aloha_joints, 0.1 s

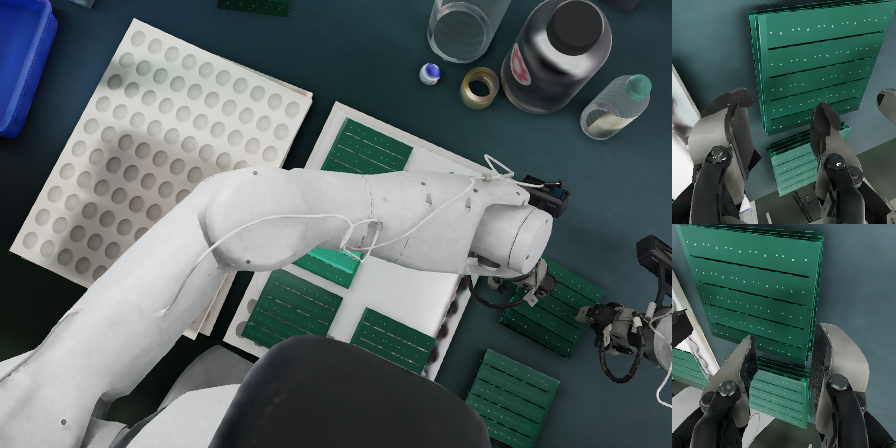R joints 20 -27 -49 -95 41 12 41, 369 -295 66, 4 37 -93, -8 -93 -37, 37. L joints 2 -105 26 -51 -65 34 -31, 382 -188 66, -3 -37 -93, -7 -93 37, 38. Camera 181 18 1255, 14 6 -99, 41 -91 0
[0.043, -1.839, 0.461, -0.892, -1.136, 0.591, -0.535, 0.32, 0.349, -0.477, -0.851, -1.651, 0.712, 0.203, 0.720, 0.31]

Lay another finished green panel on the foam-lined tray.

[0.046, -1.845, 0.460, -0.886, -1.134, 0.588, -0.539, 0.31, 0.349, -0.477, -0.851, -1.650, 0.712, 0.201, 0.721, 0.31]
